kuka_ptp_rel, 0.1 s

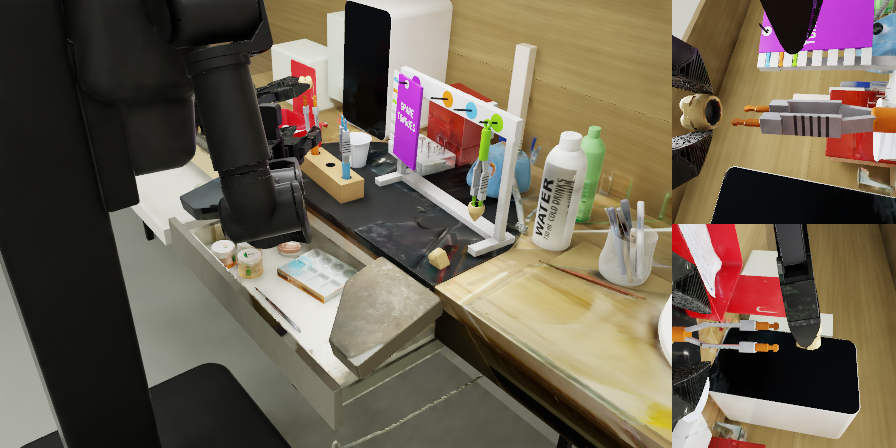R joints -3 -22 60 -100 -5 -8 -23, 377 124 141, 79 61 -2, 61 -78 9, 44. L joints 23 43 -23 -108 -153 38 -8, 413 172 235, 89 -40 22, 42 91 -7, 33. Camera -380 -1075 737, 49 70 -52, 81 -58 -1

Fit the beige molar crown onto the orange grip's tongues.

R: PTP_REL {A1 -0.13, A2 0.49, A3 0.04, A4 1.07, A5 -0.02, A6 -1.20, A7 0.19}
R: GRIP(44.3)
L: PTP_REL {A1 -0.28, A2 -0.01, A3 0.02, A4 -0.19, A5 -0.42, A6 -0.71, A7 -0.40}
L: GRIP(0.0)
